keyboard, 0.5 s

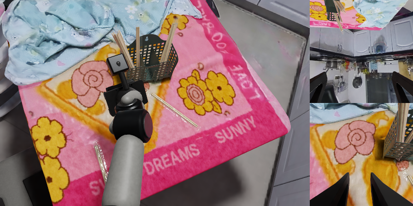R -16 629 362, -34 70 63, 88 0 47, 29. L -250 337 492, 65 62 44, -55 -1 84, 89. Camera 788, 13 88 46, 99 -15 0

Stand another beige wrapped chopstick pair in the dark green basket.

R> a20 f38 s56 k12 e2 l5 L> x1
